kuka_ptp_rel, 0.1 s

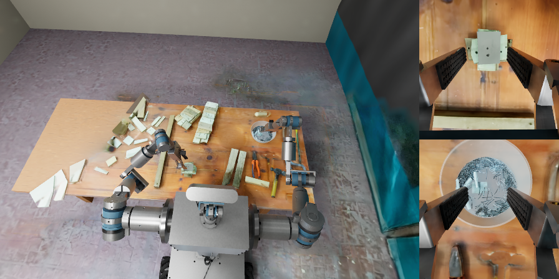R joints 156 -77 -101 -54 18 94 -1, 693 -354 101, 41 1 -91, 4 -100 0, 56. L joints -124 -81 134 -114 -46 114 23, 412 174 110, 1 -27 -96, -100 -2 0, 60. Camera -159 -1 1385, 51 2 -86, 6 -100 1

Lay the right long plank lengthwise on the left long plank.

R: PTP_REL {A1 -1.06, A2 -0.29, A3 -0.83, A4 -2.40, A5 -0.37, A6 0.79, A7 2.10}
R: GRIP(57.4)
L: GRIP(60.0)
